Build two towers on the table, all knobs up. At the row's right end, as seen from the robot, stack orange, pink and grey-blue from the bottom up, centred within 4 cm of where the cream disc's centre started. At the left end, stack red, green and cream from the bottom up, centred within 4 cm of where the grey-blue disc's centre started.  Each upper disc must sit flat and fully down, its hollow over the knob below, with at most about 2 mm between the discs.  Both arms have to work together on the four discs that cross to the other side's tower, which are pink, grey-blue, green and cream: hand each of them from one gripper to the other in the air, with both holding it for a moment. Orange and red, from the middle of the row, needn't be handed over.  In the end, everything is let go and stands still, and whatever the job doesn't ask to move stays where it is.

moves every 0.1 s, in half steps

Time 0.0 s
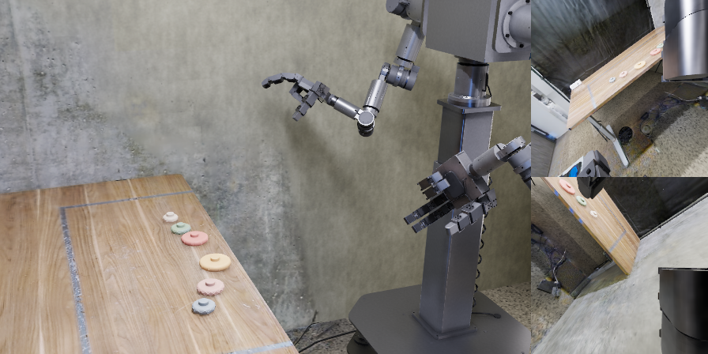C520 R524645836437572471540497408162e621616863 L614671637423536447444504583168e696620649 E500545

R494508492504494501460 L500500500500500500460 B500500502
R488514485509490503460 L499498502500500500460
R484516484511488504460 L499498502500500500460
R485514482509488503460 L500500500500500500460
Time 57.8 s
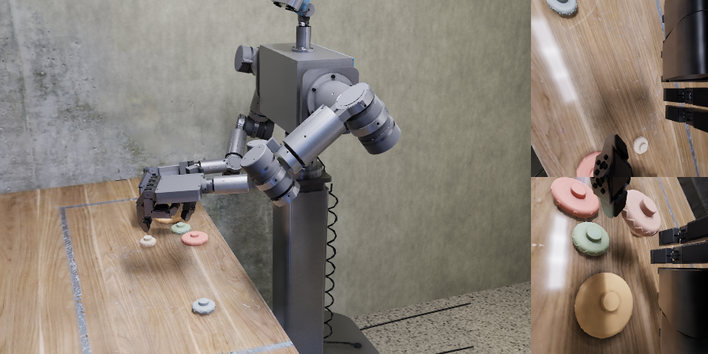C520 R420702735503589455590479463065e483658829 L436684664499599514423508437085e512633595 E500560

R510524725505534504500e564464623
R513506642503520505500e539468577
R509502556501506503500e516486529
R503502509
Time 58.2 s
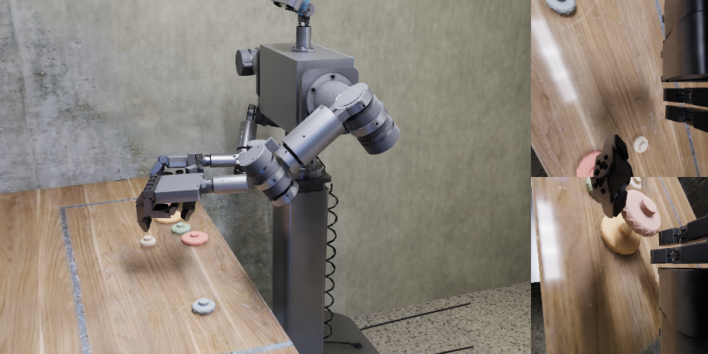C520 R421703761494590457585482451065e491653845 L435684664499599514423508437085e511633595 E500560

hold
hold
hold
L496502492e501500496
L490504473501496504500e506502487
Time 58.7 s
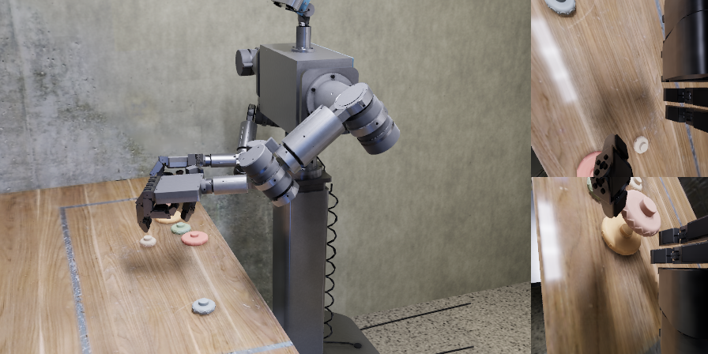C520 R422703761494590457585482451065e491653845 L435684663499599514423508437085e512633594 E500560

L484510446501494509500e513504473
L481516424500496513500e520502458
L484520404497496514500e528500446
L490522391495498515500e535500440
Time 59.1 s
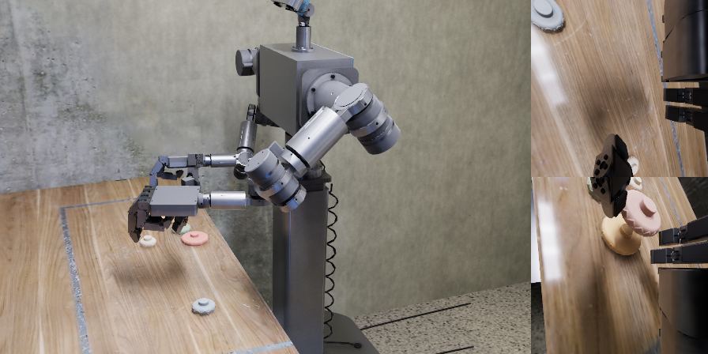C520 R422703761494590457585482451065e491653845 L431687647488598514424501435085e516633585 E500560

L499526384495502515500e543496434
L515528380494506513500e549492430
L531532382493510508500e555486430
L546536389492514504500e558482433
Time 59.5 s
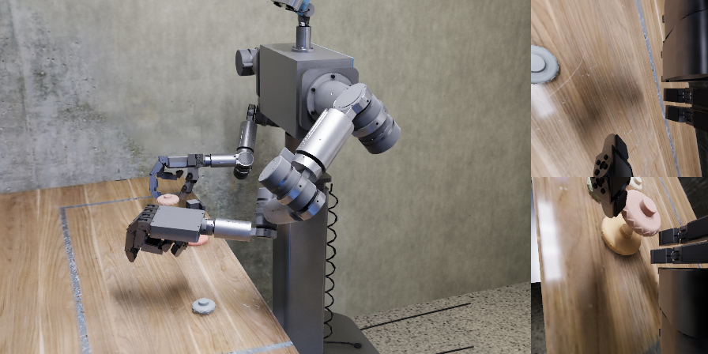C520 R422703761494590457585482451065e491653845 L435692623481597513420492440085e526631571 E500560

L560540396492516499500e558478439
L574544404491516495500e559476444
L583544416491518489500e558474452
L586542425492516485500e554472457
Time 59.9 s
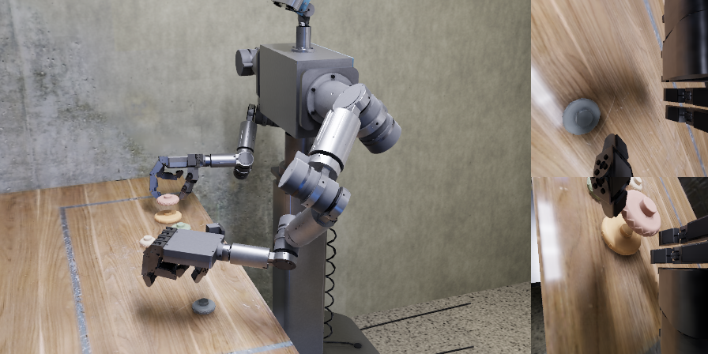C520 R422703761494590457585482451065e491653845 L450700605487599511413494451085e538626560 E500560

L581538434494514485500e547474467
L572532448496512486500e538478475
L557524462496508488500e529482482
L535514478498504493500e518490491
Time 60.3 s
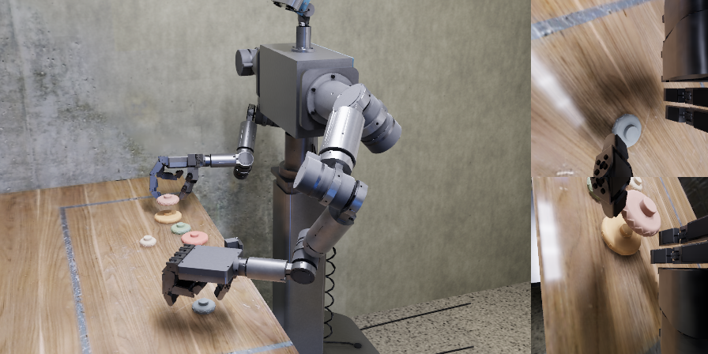C520 R421703761494590457585482451065e491653845 L464706596497600509409501458085e546622555 E500560

L513506492e505498497
hold
hold
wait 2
R498516499e499506491
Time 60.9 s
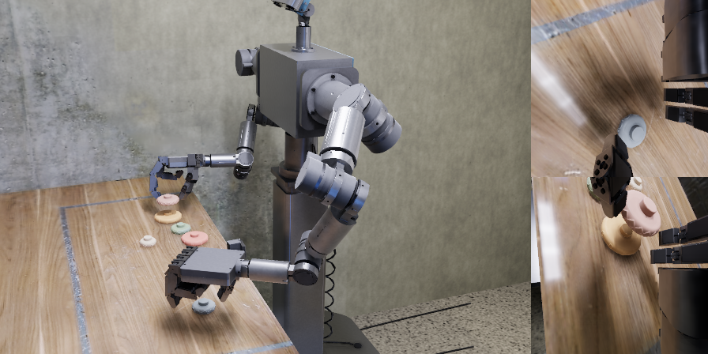C520 R421704761494590457585482451065e491653844 L465707595498600509409502459085e546621555 E500560

R499544497e497514476
R499546496e496514473
R499522496e499508485
R501504498
